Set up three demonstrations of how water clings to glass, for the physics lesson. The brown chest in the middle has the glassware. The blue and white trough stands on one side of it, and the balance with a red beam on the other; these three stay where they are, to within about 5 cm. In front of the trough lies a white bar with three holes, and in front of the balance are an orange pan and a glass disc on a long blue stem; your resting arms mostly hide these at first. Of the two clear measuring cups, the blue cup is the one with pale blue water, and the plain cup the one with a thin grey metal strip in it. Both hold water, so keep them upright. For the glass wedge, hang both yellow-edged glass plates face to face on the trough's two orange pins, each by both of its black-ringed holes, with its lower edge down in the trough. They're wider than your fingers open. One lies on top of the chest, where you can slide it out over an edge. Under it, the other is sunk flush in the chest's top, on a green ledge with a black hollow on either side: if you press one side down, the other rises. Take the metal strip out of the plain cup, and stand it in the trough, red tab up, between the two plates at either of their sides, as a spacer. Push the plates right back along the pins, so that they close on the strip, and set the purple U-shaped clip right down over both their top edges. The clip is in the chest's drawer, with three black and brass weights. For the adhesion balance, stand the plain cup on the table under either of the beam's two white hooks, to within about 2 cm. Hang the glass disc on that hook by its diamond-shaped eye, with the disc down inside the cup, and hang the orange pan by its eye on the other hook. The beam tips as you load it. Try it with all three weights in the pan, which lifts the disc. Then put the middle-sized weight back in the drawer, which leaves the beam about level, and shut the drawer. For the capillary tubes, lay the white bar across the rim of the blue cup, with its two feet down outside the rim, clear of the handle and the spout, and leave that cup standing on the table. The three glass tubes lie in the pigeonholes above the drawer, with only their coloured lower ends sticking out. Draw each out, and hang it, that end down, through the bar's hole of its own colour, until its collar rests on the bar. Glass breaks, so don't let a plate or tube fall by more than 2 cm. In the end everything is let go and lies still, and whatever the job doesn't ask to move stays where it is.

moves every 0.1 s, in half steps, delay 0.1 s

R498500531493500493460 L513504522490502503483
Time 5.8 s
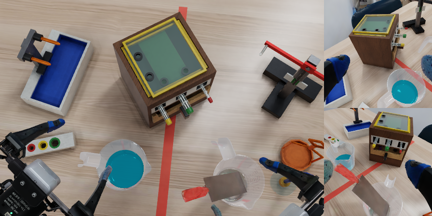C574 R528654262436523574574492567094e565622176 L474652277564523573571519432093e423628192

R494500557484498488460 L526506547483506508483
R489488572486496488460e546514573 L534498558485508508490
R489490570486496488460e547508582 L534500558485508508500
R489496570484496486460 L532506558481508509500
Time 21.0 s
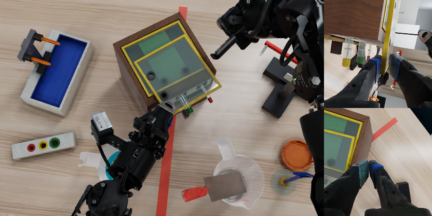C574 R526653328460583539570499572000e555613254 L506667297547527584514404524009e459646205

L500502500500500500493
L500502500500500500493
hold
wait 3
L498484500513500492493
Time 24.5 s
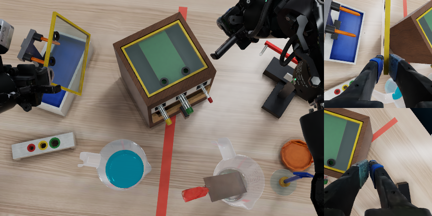C574 R526653328460583539570499572000e555613254 L455659308533578553594473480005e422634232

L498516514501518534496
L496522515501518534496
L494526515499518536496
L494526513499512524496
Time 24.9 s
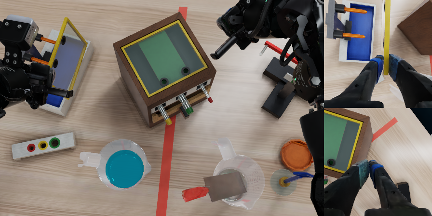C574 R526653328460583539570499572000e555613254 L453665310520586548596494471005e422633236

L497520510503506508496e495492507
L499516508504504503496e492492501
L497512506503504504496
L497506508
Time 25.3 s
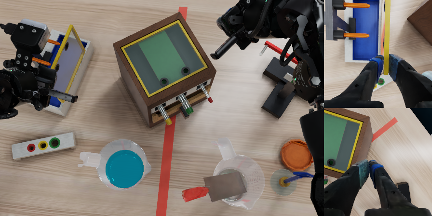C574 R526653328460583539570499572000e555613254 L452671310517587546595498469005e421632238

L497504510504504503496
L499504510504504503496
L499506510504504501496
L503502508506502501496
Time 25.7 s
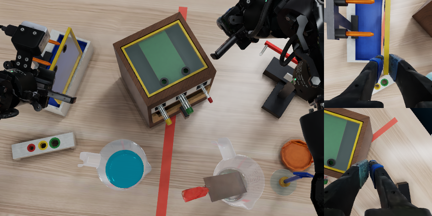C574 R526653328460583539570499572000e555613254 L451673310516588546595500468005e421632238

L503498508
L507494505
L507492505
L505492505
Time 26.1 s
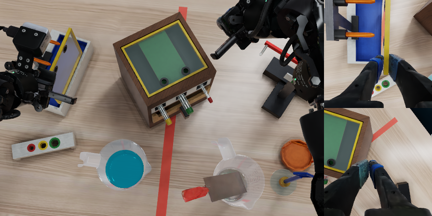C574 R526653328460583539570499572000e555613254 L451673311515587547595501468005e422632238

L505494505
L503494504
L502496502
hold
hold
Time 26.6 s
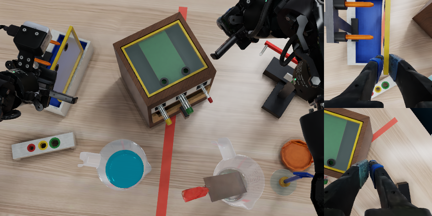C574 R526653328460583539570499572000e555613254 L452673311516587548594501467005e422632238

hold
L497504504
L495508509498500500496
L495512511
L497508508
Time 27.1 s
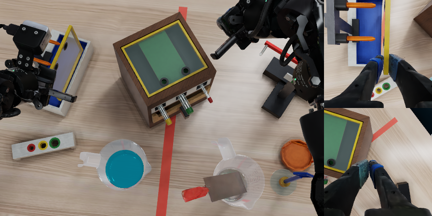C574 R526653328460583539570499572000e555613254 L451674313515587547595501468005e422632239

L495506507
L491506507
L493504507
L497502504
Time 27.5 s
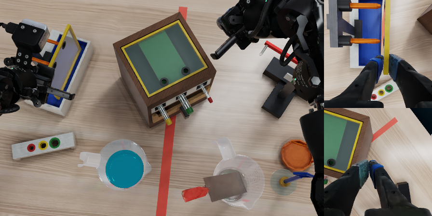C574 R526653328460583539570499572000e555613254 L449675314515587547595501468005e422632239

hold
hold
hold
L495500505498500500496
L485500506
